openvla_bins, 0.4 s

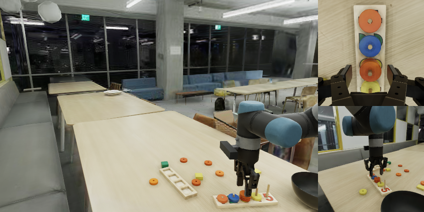R 297 283 729, 1 97 22, -6 -22 97, 52. Camera 509, -1 -97 -23

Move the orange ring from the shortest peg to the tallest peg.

93 134 126 128 128 128 155
